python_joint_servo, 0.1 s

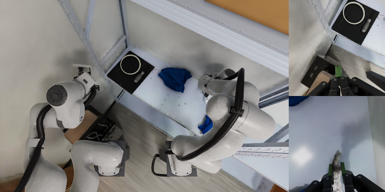R joints -28 13 0 -140 1 152 -76, 430 -479 66, 0 1 -100, 74 -67 -1, 21. L joints -8 -65 15 -160 16 123 -3, 345 303 398, 46 1 -89, 1 -100 -1, 0. Camera 26 20 1161, 33 -1 -94, 0 -100 1
right.servo_j([-0.481, 0.223, -0.005, -2.440, 0.023, 2.658, -1.321])
right.gripper.move(0.021)
left.servo_j([-0.143, -1.140, 0.265, -2.799, 0.288, 2.154, -0.058])
left.gripper.move(0.000)

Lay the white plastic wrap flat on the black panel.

right.servo_j([-0.479, 0.219, -0.006, -2.442, 0.018, 2.659, -1.314])
right.gripper.move(0.017)
